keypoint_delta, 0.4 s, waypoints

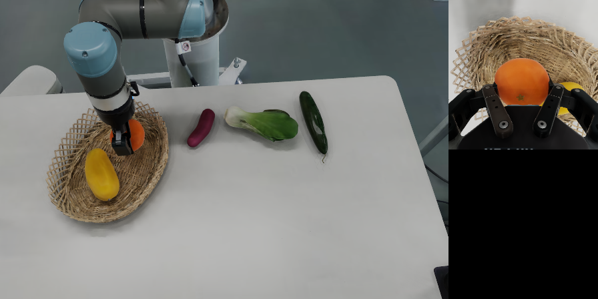R -203 786 424, 0 100 -1, 10 -1 -99, 66. Camera 869, 1 89 45, 100 -2 0

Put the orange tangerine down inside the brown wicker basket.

R494543502503500461496501542
